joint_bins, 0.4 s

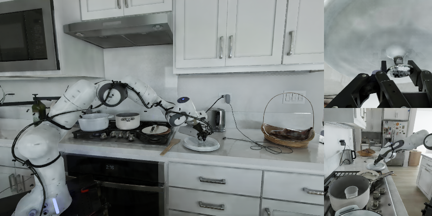R joints -16 41 10 -85 12 159 -32, 844 -94 38, 57 11 -82, -18 98 1, 34. Camera 79 -820 398, 52 84 -14, 85 -53 -1

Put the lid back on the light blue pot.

127 126 129 129 127 123 129 1
